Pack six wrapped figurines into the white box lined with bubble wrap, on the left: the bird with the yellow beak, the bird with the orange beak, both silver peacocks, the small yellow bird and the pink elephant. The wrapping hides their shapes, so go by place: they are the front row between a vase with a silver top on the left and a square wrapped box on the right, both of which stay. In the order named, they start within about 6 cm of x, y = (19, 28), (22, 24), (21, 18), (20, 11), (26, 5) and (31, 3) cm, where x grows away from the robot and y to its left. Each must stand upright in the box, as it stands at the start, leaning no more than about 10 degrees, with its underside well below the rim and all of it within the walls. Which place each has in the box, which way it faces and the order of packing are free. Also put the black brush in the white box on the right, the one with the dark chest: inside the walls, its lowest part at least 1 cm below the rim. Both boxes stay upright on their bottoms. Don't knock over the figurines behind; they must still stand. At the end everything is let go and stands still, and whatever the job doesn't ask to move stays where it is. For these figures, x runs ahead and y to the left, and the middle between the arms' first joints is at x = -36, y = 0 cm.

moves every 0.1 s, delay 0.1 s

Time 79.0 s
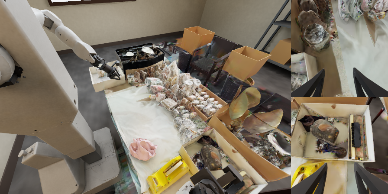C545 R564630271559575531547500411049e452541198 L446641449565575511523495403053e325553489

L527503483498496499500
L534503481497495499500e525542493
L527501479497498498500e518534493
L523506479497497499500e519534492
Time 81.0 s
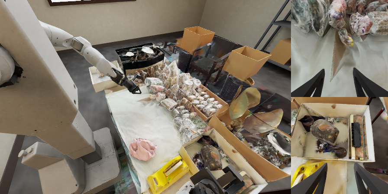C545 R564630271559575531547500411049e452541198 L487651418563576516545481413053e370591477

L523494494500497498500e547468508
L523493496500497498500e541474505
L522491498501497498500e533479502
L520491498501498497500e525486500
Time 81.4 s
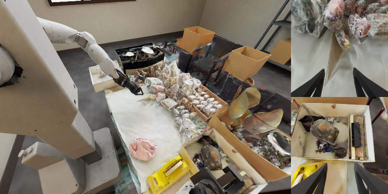C545 R564630271559575531547500411049e452541198 L491652415562576518549480415053e383582479

L517490497500499497500
L508495498
hold
hold
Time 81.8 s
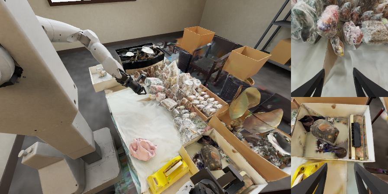C545 R564630271559575531547500411049e452541198 L496650414564575518549479415053e389579479

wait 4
L507507502501497501500
L513515504502496502500
L522514504503496501500
L527507502502496499500
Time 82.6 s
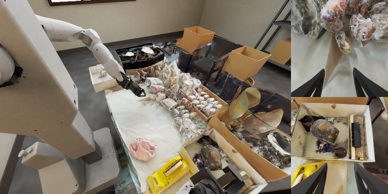C545 R564630271559575531547500411049e452541198 L495656415559578521553482417053e393578478

L520509501
L514513502
L511513503e495521490
L509515505e491525489
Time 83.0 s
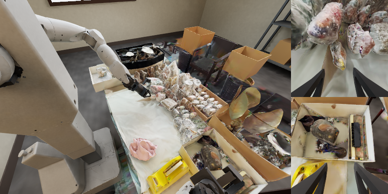C545 R564630271559575531547500411049e452541198 L505658417560576526556483419053e401578474

L506520503
L503523503
L507517501
L510511501e499516490
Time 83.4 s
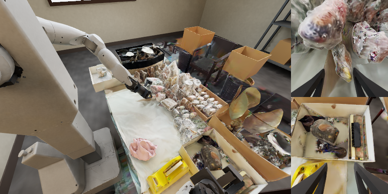C545 R564630271559575531547500411049e452541198 L508665420559576526556484419053e399585471

L508507500e496516491
L500508498500500501493
L494509497500500502493
L498503497500500500486
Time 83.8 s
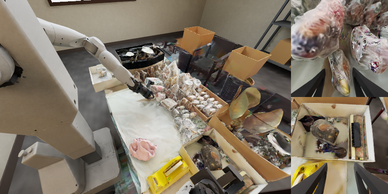C545 R564630271559575531547500411049e452541198 L511667420560576526556484419048e399588469

L500499499500500500486
L500499499500500500486
L500499499500500500486
L500499499500500500493
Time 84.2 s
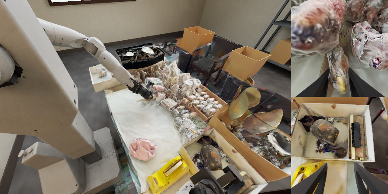C545 R564630271559575531547500411049e452541198 L511668420560576526556484419036e399589469

L500499500500500500493
L498496497500500500493
L495493494
L493491492
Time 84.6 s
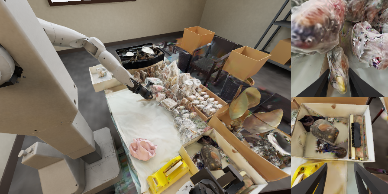C545 R564630271559575531547500411049e452541198 L510667419559576526556484419036e399588469

L492490492
L495494497
L497498502e494502501
L499500504e495503501
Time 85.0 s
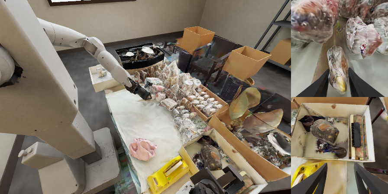C545 R564630271559575531547500411049e452541198 L508664415560576525556483419036e398588469

L499501504
L497503502
L497503501
L499501502
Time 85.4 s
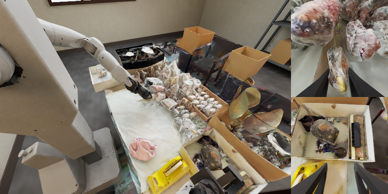C545 R564630271559575531547500411049e452541198 L508664416560576525556483419036e398589469

L499500502
hold
hold
hold
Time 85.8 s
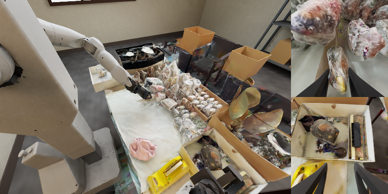C545 R564630271559575531547500411049e452541198 L508664416560576526556484419036e397589470

hold
L492490494500505500490
L484480489500509500490
L472467497499513500490
L467458511500515499490
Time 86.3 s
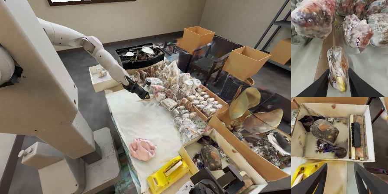C545 R564630271559575531547500411049e452541198 L503660413561577520549484414036e393586473

L462452522501516499490e447468536
L460450526501517499490e440466534
L453453523500517500490e435464531
L446455522500517500490e431460528
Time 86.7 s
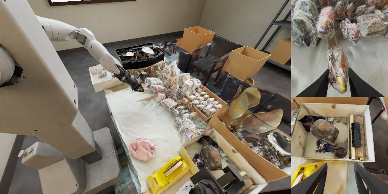C545 R564630271559575531547500411049e452541198 L492645417565576508531483406035e378576483

L445467523501512500490e432464522
L447474525501508500490e434468517
L449481525501505500490e437471512
L461491518e455480507
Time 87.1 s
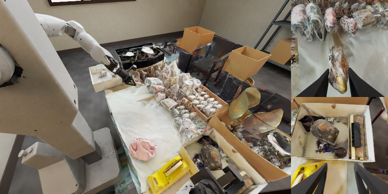C545 R564630271559575531547500411049e452541198 L477635423566575499518483403035e360567490

L462499516e460483503
L464501515
L463502513
L474501512
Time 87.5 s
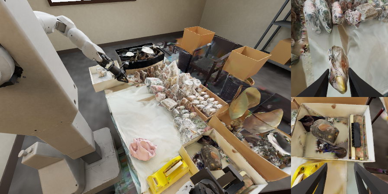C545 R564630271559575531547500411049e452541198 L465634428565576498516484403035e346561491

L474501514500498500490
L471500512
L464499513
L473501515
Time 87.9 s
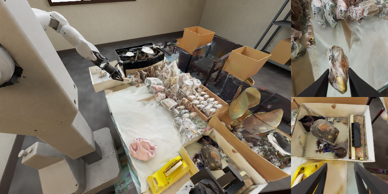C545 R564630271559575531547500411049e452541198 L453633433566575498516483403035e334553491

L474501514500498501490
L472499511
L464499512500499500490
L472502515501497501490
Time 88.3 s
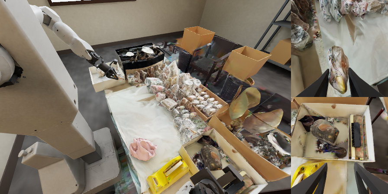C545 R564630271559575531547500411049e452541198 L445633437566575497516482403035e324547490

L474501514
L473499512
L465499516
L472502517501497502490
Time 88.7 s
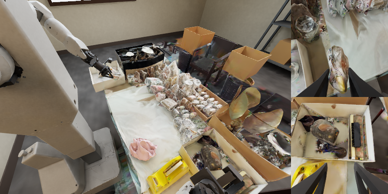C545 R564630271559575531547500411049e452541198 L432633442566575498517482403035e313538487

L476501517501497501490e486475493
L476499515e487472493
L464501520499498500490e481464489
L462505522500497502490e482467489
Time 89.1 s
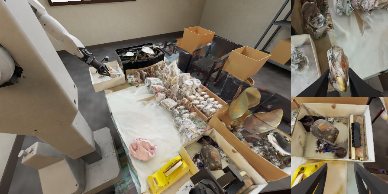C545 R564630271559575531547500411049e452541198 L425632448567574500519482403035e307530484

L467504527501496503490
L477501528500496500490
L478499531500496499490
L482500525501496501490
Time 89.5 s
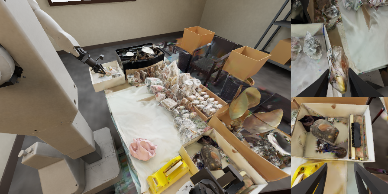C545 R564630271559575531547500411049e452541198 L415633455566575501522482404035e301520480

L482502527501495501490
L485501528500495500490
L483500535500495500490e497482495
L485500529501496501490e499485496
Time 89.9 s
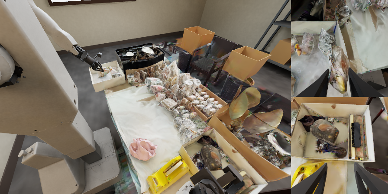C545 R564630271559575531547500411049e452541198 L409634464566575504526482405035e298515477

L485511525501496501490
L486521521499496500490
L490520520499496500490
L495526512
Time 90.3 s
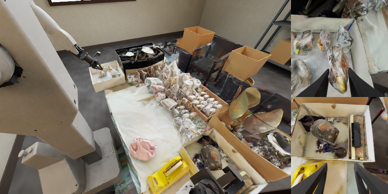C545 R564630271559575531547500411049e452541198 L402638478564576510533484407035e298512477

L500533502
L503527497
L502525495e514516511
L501523498e514515510
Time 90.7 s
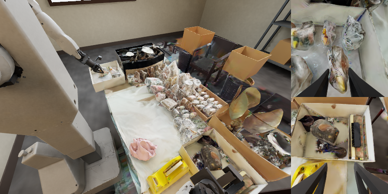C545 R564630271559575531547500411049e452541198 L401648479564576510534483407035e301519480

L498519500
L496523495
L501518496
L502517501
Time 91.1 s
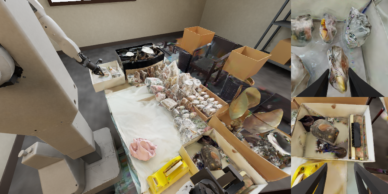C545 R564630271559575531547500411049e452541198 L400654479564576510534484408035e305523482

L502511499
L501509498
L500509499
L500511500
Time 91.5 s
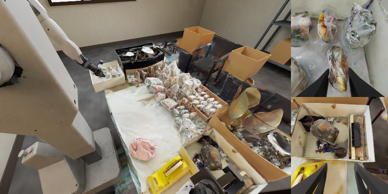C545 R564630271559575531547500411049e452541198 L401658479564576510534483407035e306526483

L500510498
L501510498
L500509499
L500508499
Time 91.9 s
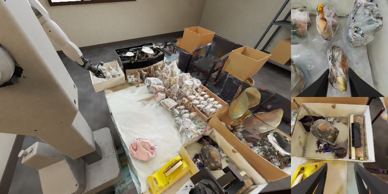C545 R564630271559575531547500411049e452541198 L401662479564576510534483407035e307529484

L500505499500500499515
L501503499500500499515
L500502500500500500512
L500502499
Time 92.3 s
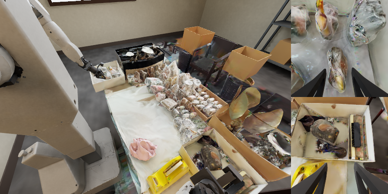C545 R564630271559575531547500411049e452541198 L401663479565576510534483407047e308530484

hold
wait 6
L497487499
L495473498
L490453497
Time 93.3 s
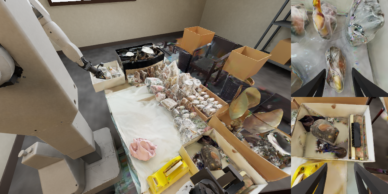C545 R564630271559575531547500411049e452541198 L401662478565576509533483407048e307528484

L487444501
L491458502
L503461497502501501500e494467490
L514459489502503502500e497471491
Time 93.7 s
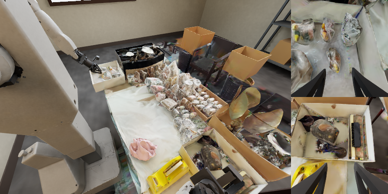C545 R564630271559575531547500411049e452541198 L397645478564576510533484407048e302514479

L525470479502506503505
L525491483503505505505
L534501486503505504500
L530500484501505501500
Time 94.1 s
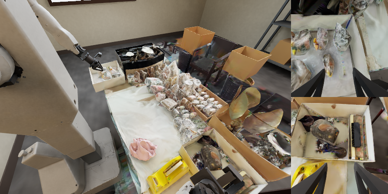C545 R564630271559575531547500411049e452541198 L405637473559580510529490405052e302511479

L528499483501505501500
L529501484501504503500
L537499484502505502500
L531499484501504500500
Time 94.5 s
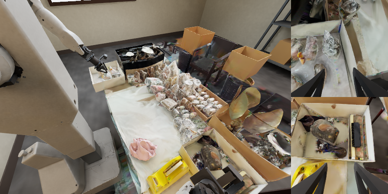C545 R564630271559575531547500411049e452541198 L416637467557582508523494403052e307520483

L527501485500502501506
L529501485501502503506
L538498483501503501500
L531498483
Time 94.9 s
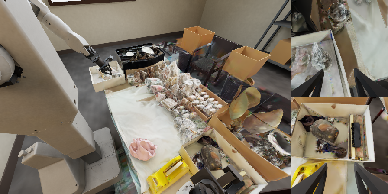C545 R564630271559575531547500411049e452541198 L427638462554583508519497402056e312531486

L526500485499500500500
L528501487500499502500
L537499483
L531498482
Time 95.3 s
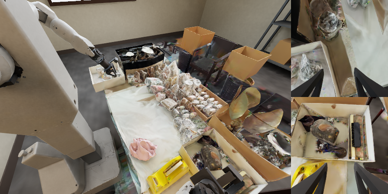C545 R564630271559575531547500411049e452541198 L438639457553584509520498402056e319542489

L527499483498500500500
L528500486499498501500
L536499483500497500500
L529498481
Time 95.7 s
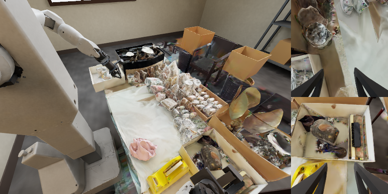C545 R564630271559575531547500411049e452541198 L446640453551585509521498402056e326552489

L527498480497499499500
L529499485498496500500e523532494
L536499485499495499500e529538492
L527501478497498498500
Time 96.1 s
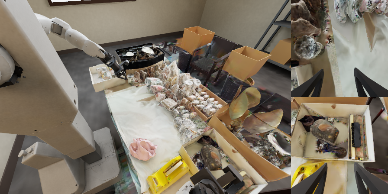C545 R564630271559575531547500411049e452541198 L460638447552584511526497404056e337565488

L519507476496499501500
L526502483498497501500
L535499484499495499500
L529496481497498498500
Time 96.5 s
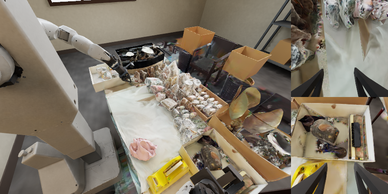C545 R564630271559575531547500411049e452541198 L467641441551586511530495405056e346575486

L527497481497498498500
L529498485498496499500
L536499484499495499500
L528496480498498499500
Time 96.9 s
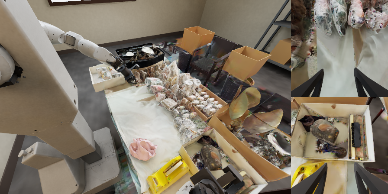C545 R564630271559575531547500411049e452541198 L479641434551585512535492407056e358583482

L529493484498498499500e544480508
L536490490499496498500
L545491489500494498500e563466506
L541490486499495497500e558468505
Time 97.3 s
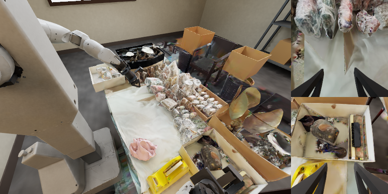C545 R564630271559575531547500411049e452541198 L486643428550586510537489408056e370581482

L545492479499495498500e565469500
L551492478499494498500e569471495
L555490479499494498500e570473490
L549489481499495497500e559478489
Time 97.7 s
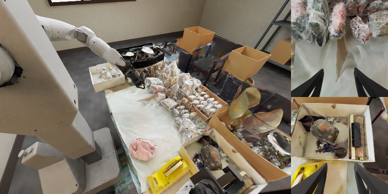C545 R564630271559575531547500411049e452541198 L495644423550586511542488410056e385575482

L544489481499496497500e551483488
L535489484500497498500
L524492489
L516496493500499499500
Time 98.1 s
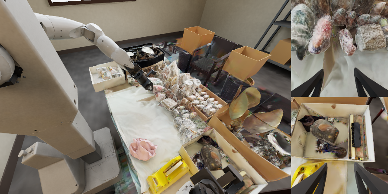C545 R564630271559575531547500411049e452541198 L509642416551585513546486412056e402570478

L513497496
L509499496499498500500
L508499497
L508497494
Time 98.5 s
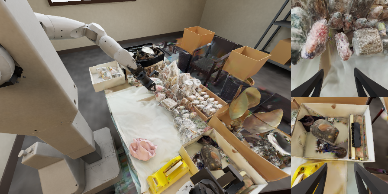C545 R564630271559575531547500411049e452541198 L513642415550585513548486413056e406569476

L509496496499499499500
L509496497
L507498498
L504498499
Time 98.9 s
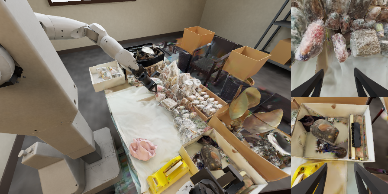C545 R564630271559575531547500411049e452541198 L515642413550585513548485414056e408569475

L502498499
L501498500
L501498501
L501498501
L501498501
L501498501
hold
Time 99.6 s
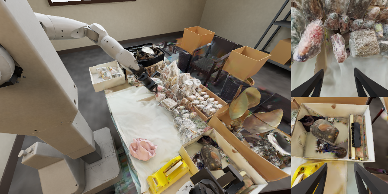C545 R564630271559575531547500411049e452541198 L516642413550585513548485414056e409569475

hold
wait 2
L506508501
L512516502500499500500
L514521501
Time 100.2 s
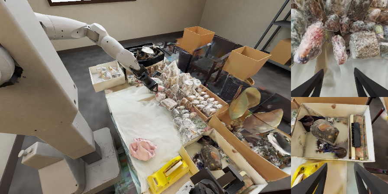C545 R564630271559575531547500411049e452541198 L517642413550585514549485414056e409569474

L511521497e502525486
L508522497e499527486
L505525499
L503527500
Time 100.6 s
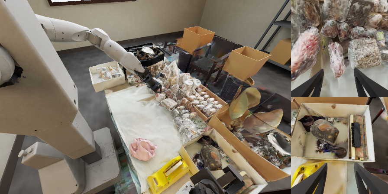C545 R564630271559575531547500411049e452541198 L524648415551585514550484415056e411575470

L507521499
L508517499e502515489
L507514499e501515490
L502516498
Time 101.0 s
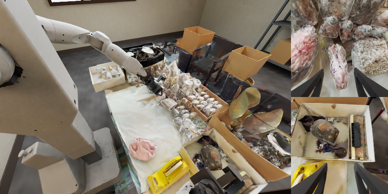C545 R564630271559575531547500411049e452541198 L527654416551585514550484415056e412579467

L499512497500501501493
L498506497500501501493
L499502498500501501486
L499502498500500500486
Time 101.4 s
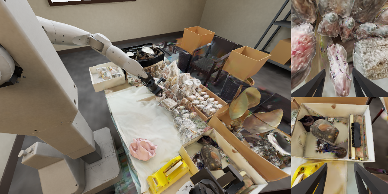C545 R564630271559575531547500411049e452541198 L527658416550585514550484415048e412582465

L500502498501500500486
L499502498501500500486
L499502498500501500486
L499501499500500500493
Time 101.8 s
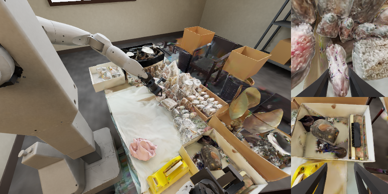C545 R564630271559575531547500411049e452541198 L528658416551585514550485415036e413582465

L499501500500500500493
L497498499500500500493
L495494499
L495491498
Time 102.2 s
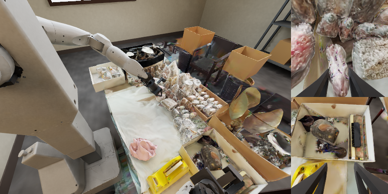C545 R564630271559575531547500411049e452541198 L528658415551585514550485415036e413582465

L496489500
L498492504
L500494504
L502495503
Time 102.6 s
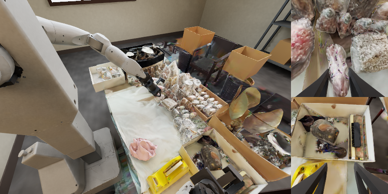C545 R564630271559575531547500411049e452541198 L525656413550585513549485414036e412582466

L502495502
L502495502
L502496502
L502497502
